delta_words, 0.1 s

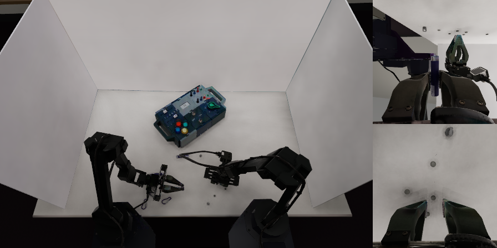R 123 1050 311, -12 99 3, -96 -12 24, 21. L -45 971 268, 95 26 -15, 15 2 99, 12. Camera 1078, -2 86 51, 100 2 0

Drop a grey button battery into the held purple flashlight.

R down 9 near 1 tipaway 0 close 1 L tipaway 0 close 12
